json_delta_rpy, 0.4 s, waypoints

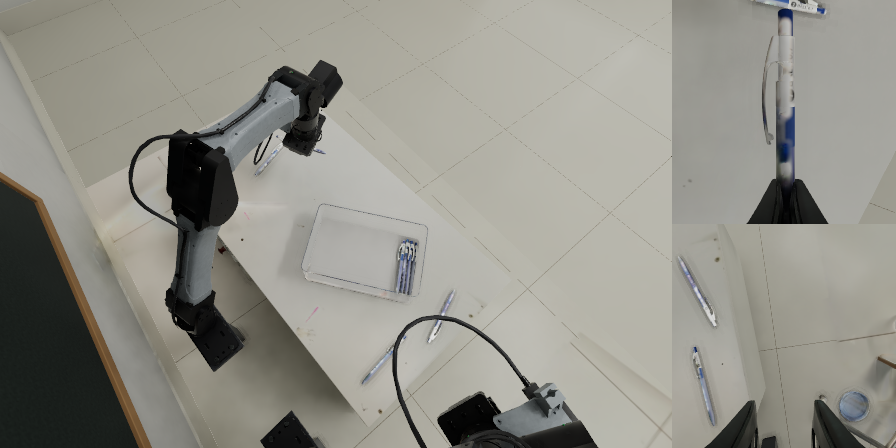R 259 -286 277, 45 -11 -89, -20 -98 2, 28. L 441 345 131, 13 29 -95, 89 40 24, 7. Camera 134 -118 809, 29 33 -90, 75 -67 0

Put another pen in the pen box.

{"right": {"position": {"x": 0.0, "y": 0.1, "z": 0.1}}, "left": {"position": {"x": -7.9, "y": -146.3, "z": 20.1}, "rotation": {"roll": -4.1, "pitch": -6.5, "yaw": -39.9}, "grip": 0.01}}
